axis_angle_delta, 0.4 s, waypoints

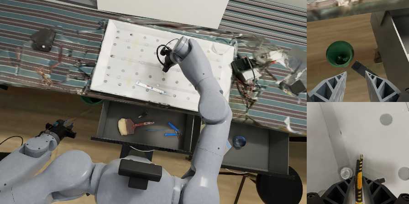R 566 -46 22, 8 24 -97, 95 -32 -1, 8. L 156 371 10, 56 -8 -82, -14 -99 0, 24. Camera 147 26 1015, 19 -5 -98, 18 -98 8

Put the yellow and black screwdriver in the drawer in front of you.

right position: -0.1 -0.2 0.9; rotation: -0.02 -1.00 0.02 0.4; gripper: 0.0
left position: 0.0 0.0 0.0
